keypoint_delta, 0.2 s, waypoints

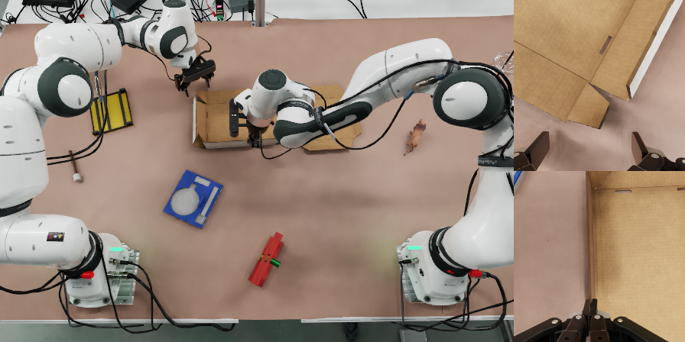R -35 989 481, -21 98 -1, -4 1 100, 4. L -249 1024 717, 1 98 -21, -84 -11 -53, 89. Camera 1037, -1 94 34, 100 1 0

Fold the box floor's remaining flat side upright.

R500500500500500504500500495 L500507491500499499501500497
